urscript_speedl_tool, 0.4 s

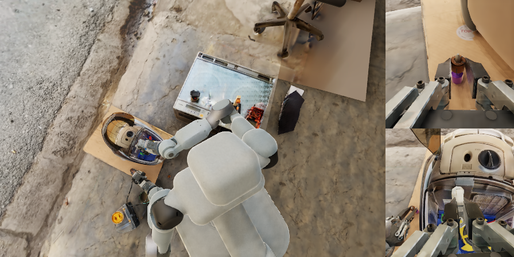R -332 1266 235, -69 70 18, 25 0 97, 8. L -430 1486 108, -70 46 55, 62 1 78, 17. Camera 1531, 0 96 27, 100 0 0

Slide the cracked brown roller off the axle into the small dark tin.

speedl(in_tool([0.000, 0.000, 0.000, 0.00, 0.00, 0.00]), a=5) # right
rq_move(255) # right
speedl(in_tool([0.071, -0.014, -0.071, -0.06, -0.07, 0.06]), a=5) # left
rq_move(247) # left
